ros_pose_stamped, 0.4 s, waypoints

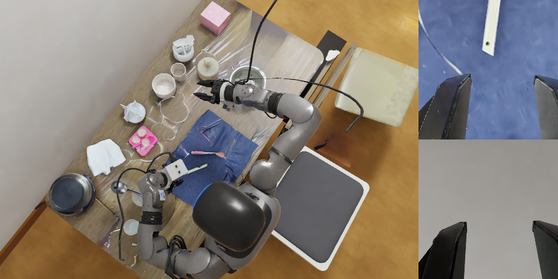R 317 -271 234, 88 24 -41, -27 96 0, 32. L 232 -27 73, -24 -47 -85, -89 46 0, 31. Camera 56 49 1202, 14 -20 -97, -82 -57 0
right_pose: {position: {x: 0.3171, y: -0.2711, z: 0.2336}, orientation: {x: -0.116, y: 0.832, z: 0.072, w: 0.537}}
right_gripper: {position: 0.0318}
left_pose: {position: {x: 0.2315, y: -0.0274, z: 0.0733}, orientation: {x: 0.502, y: -0.820, z: 0.142, w: 0.236}}
left_gripper: {position: 0.0311}

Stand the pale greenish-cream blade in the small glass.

right_pose: {position: {x: 0.3197, y: -0.2786, z: 0.2319}, orientation: {x: -0.109, y: 0.834, z: 0.075, w: 0.536}}
right_gripper: {position: 0.0323}
left_pose: {position: {x: 0.2356, y: -0.0342, z: 0.0774}, orientation: {x: 0.484, y: -0.832, z: 0.138, w: 0.232}}
left_gripper: {position: 0.0299}
